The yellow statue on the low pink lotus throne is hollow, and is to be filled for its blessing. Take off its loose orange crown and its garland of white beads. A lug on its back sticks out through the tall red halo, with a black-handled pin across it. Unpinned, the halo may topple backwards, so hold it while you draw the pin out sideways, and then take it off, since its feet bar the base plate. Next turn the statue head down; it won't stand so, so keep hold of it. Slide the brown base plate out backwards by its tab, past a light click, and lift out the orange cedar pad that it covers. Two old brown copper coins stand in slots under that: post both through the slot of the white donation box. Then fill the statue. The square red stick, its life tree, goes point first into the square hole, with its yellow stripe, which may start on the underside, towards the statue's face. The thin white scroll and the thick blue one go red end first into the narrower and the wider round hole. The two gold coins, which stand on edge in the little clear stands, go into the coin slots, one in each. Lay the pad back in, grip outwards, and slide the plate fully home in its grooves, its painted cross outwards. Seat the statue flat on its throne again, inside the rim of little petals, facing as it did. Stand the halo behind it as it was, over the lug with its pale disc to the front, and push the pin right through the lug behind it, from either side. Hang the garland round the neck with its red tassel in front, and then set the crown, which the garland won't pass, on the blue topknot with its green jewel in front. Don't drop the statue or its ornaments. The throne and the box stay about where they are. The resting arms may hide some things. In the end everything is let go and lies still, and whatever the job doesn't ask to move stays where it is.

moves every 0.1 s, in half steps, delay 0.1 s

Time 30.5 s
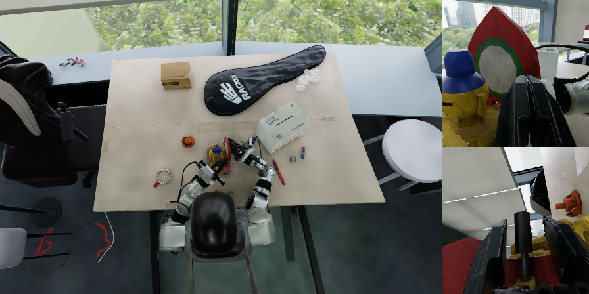C570 R500733342421491561479597488033e533736276 L504718319571482568570503429000e450742250

L500504502
hold
R500498500500500502467
R498498500500498502467
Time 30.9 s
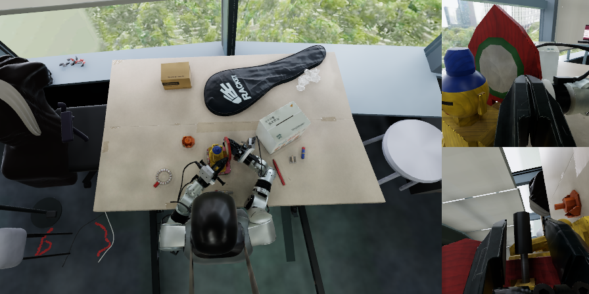C570 R500733342421492561480597488019e533736276 L504719319571482568570503429000e450742250

R498498500500498502481
R500502500500500500486
R500502500500500498486
R500502500500500498486
